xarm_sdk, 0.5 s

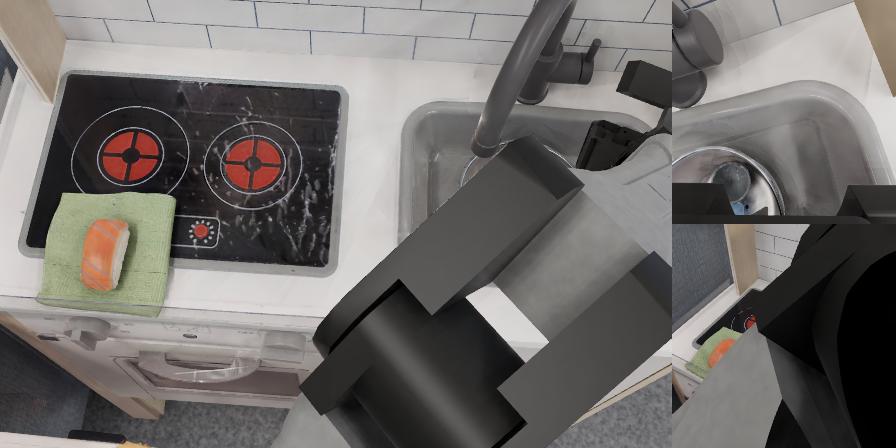R 388 -331 22, 56 5 -83, -21 -96 -19, 29. Camera 84 -128 675, 40 3 -91, 7 -100 0
arm.set_servo_cartesian([388.2, -330.6, 22.4, -166.8, -31.9, -19.4])
arm.set_gripper_position(332)

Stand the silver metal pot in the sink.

arm.set_servo_cartesian([376.5, -335.9, 68.8, -167.1, -32.4, -19.6])
